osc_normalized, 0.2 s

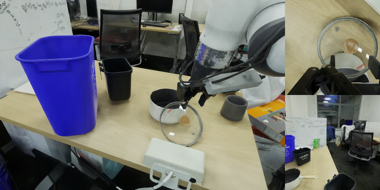R 489 93 158, 20 -10 -98, 41 91 -1, 60. Camera 259 506 465, 64 -55 -53, -64 -77 2

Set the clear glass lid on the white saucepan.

[0.002, 0.024, 0.002, -0.010, -0.004, -0.003, -0.36]
